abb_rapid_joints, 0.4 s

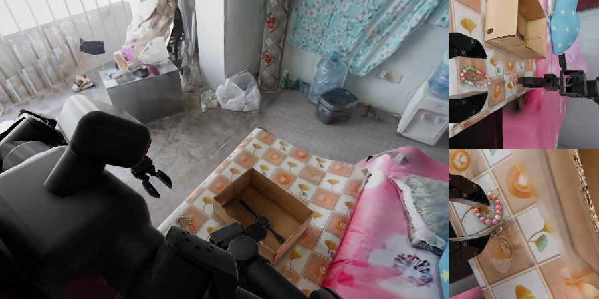R joints -41 -58 88 -128 -133 -13 -73, 226 -159 34, 0 0 -100, -44 -90 0, 18. L joints -26 69 -67 -84 44 -36 -59, 291 189 137, -6 -94 -34, -100 6 0, 20. Camera -53 -360 963, 57 43 -70, 60 -80 0
T_ROB_R: MoveAbsJ [-41.1,-58.0,88.4,-128.3,-132.8,-12.7,-73.4], vmax, fine, tool0;
T_ROB_R: g_MoveTo 18.2;
T_ROB_L: MoveAbsJ [-25.8,68.6,-67.1,-84.3,43.8,-35.5,-59.4], vmax, fine, tool0;
T_ROB_L: g_MoveTo 19.9;

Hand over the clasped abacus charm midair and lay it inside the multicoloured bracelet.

T_ROB_R: MoveAbsJ [-47.0,-64.2,90.9,-125.4,-130.2,11.7,-67.1], vmax, fine, tool0;
T_ROB_R: g_MoveTo 19.0;
T_ROB_L: g_MoveTo 18.8;
